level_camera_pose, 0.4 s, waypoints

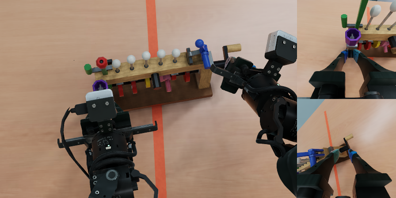R 160 805 313, -22 68 70, 87 45 -17, 23. L -79 822 242, -15 56 81, 98 0 19, 12. Camera 918, 0 95 30, 100 0 0
R540701328478568570587545483023 L480706311485556581598500519012

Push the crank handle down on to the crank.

R542702333471570565559567454028 L480706311485556581598500519000
